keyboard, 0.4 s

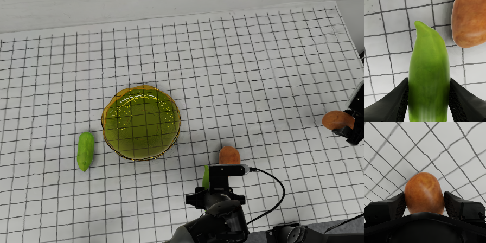R 485 663 225, -14 95 27, -57 14 -81, 62. L 81 670 24, -3 97 26, 100 3 0, 43. Camera 751, 0 95 32, 100 0 0

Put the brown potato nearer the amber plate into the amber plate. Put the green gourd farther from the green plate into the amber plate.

R> x29 L> x24
